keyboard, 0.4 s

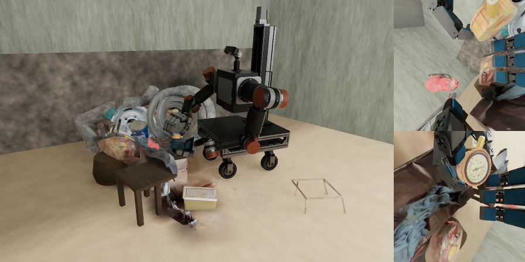R -152 670 1769, -34 92 -19, 74 39 54, 45, tips -99 -59 140, -111 -128 142, -75 -130 133, -49 -146 130. L -169 734 1664, -88 -39 -28, -34 9 94, 87, tips -103 52 142, -126 158 144, -96 171 143, -65 182 140. Camera 1035, 0 34 94, 100 0 0

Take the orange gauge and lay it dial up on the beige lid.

R> x1 L> a3 r4 w9 z2
